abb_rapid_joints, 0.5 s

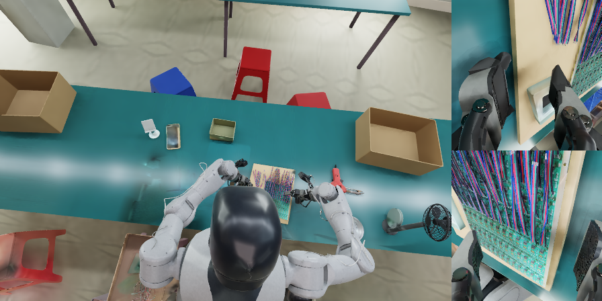R joints -66 -28 60 -81 10 5 68, 369 -334 43, 10 56 -82, -14 -81 -57, 86. L joints 41 -90 -41 -53 16 15 -65, 417 -92 32, -10 -60 -79, -12 -78 61, 32. Camera 30 40 1334, 42 1 -91, 7 -100 2
T_ROB_R: MoveAbsJ [-66.3,-28.0,60.1,-81.2,10.4,4.6,67.7], vmax, fine, tool0;
T_ROB_R: g_MoveTo 86.0;
T_ROB_L: MoveAbsJ [40.8,-89.9,-40.5,-53.0,15.7,15.2,-65.4], vmax, fine, tool0;
T_ROB_L: g_MoveTo 32.4;

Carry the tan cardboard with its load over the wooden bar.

T_ROB_R: MoveAbsJ [-66.2,-29.4,59.3,-79.4,9.4,3.4,67.1], vmax, fine, tool0;
T_ROB_R: g_MoveTo 85.3;
T_ROB_L: MoveAbsJ [40.8,-90.8,-40.3,-50.1,15.8,13.2,-64.3], vmax, fine, tool0;
T_ROB_L: g_MoveTo 31.5;
